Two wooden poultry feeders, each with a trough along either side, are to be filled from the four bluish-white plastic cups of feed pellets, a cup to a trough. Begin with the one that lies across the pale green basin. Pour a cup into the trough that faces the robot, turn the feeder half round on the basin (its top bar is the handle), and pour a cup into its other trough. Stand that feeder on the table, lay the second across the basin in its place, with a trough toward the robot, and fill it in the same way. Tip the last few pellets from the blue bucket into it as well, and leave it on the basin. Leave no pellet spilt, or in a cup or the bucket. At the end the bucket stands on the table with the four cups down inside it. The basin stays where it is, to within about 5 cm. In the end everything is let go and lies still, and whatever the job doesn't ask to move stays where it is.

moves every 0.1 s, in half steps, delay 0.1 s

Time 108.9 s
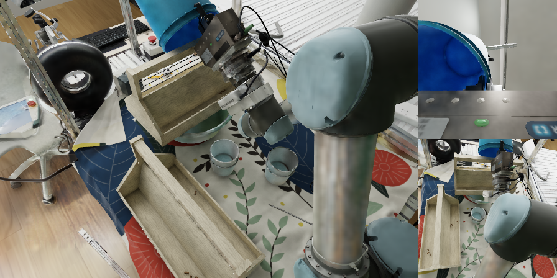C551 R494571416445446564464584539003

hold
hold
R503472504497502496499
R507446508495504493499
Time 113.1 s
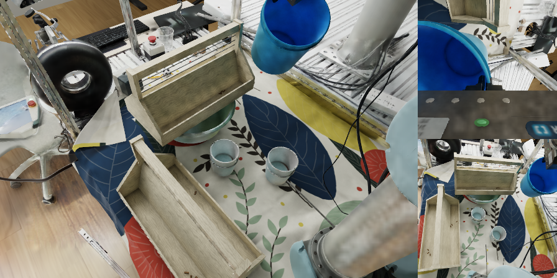C551 R549586438501591541561532427003

R571678361436486494499
R563660373443488495499
R541602397458490500499
R522560431472494502499
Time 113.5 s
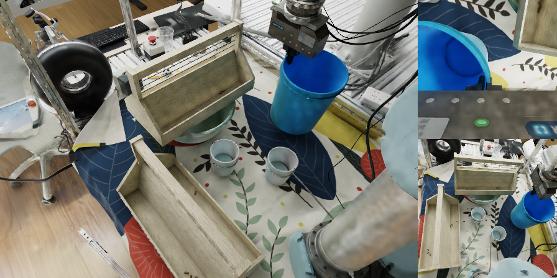C551 R561615417504600508568503426003

R520552441477494502499
R505510485493500501499
hold
hold
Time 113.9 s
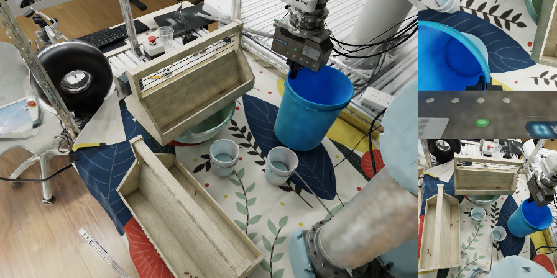C551 R564621409503600497570496428003

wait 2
R500514500
R500538500
R500550500
R500534500
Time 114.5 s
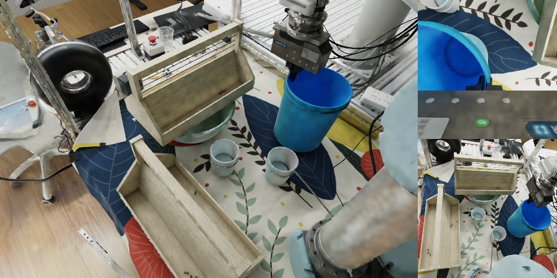C551 R564625409503600496569496428003

R500512500
hold
hold
hold
R500500500500500500540
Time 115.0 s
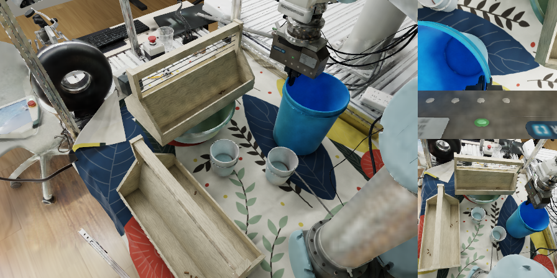C551 R564628409503600496569496428003

R500500500500500500540
R500470500500500500540
R500442500500500500540
R478412490503498499540
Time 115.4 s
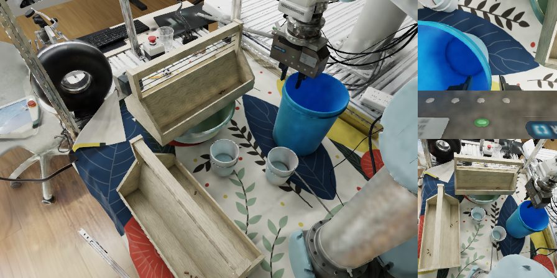C551 R564625409503600496569495428051

R458410477503494499540
R446420469503494499532
R451434472503496499518
R472464484503498499506
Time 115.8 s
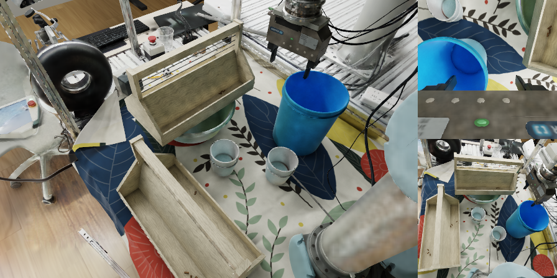C551 R557611406503600497571496430103

R486482493
hold
hold
hold
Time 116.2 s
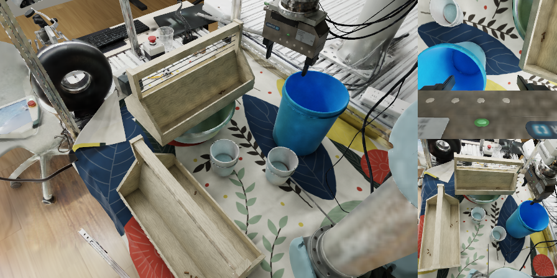C551 R555608404504600498572496430105

R486508493500496500500
R449536473499488502500
R400576441501476503500
R360612404501466503500
R347632371503460504500
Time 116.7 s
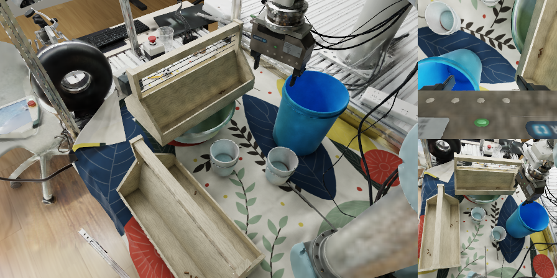C551 R544616398503600499578497437105

R356636351500458504500
R380628344500460504500
R413606363500468504500
R449570402501480503500
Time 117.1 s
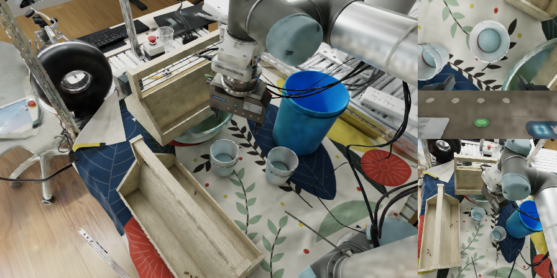C551 R519640372501600500591499459105

R480530455499490502500
R493508488
hold
hold
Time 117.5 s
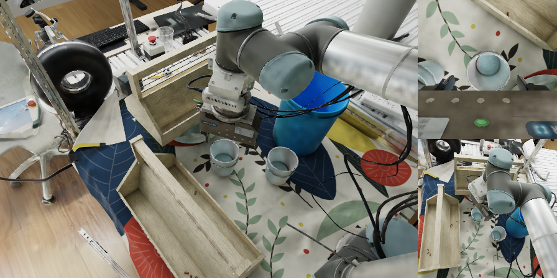C551 R515646363500600500594500465105

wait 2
R499528502
R499580502
R501602498
R504570497
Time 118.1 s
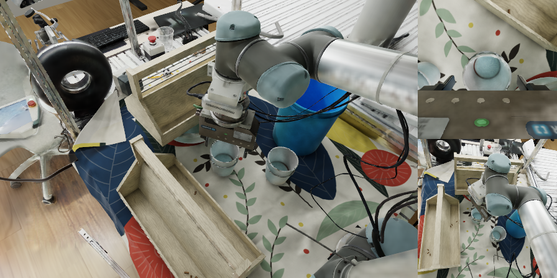C551 R514654364500600500594500465105

R503522499
hold
hold
hold
R501502498500500500460
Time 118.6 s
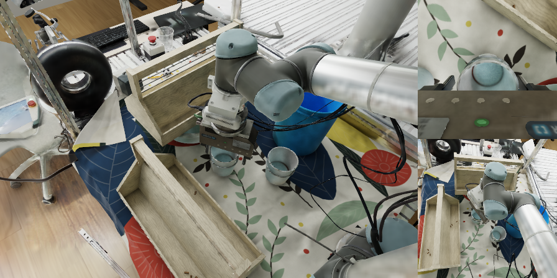C551 R515659363500600500594500465105

R501502498500500500460
R500500500500500500460
R500500500500500500460
R500500500500500500460
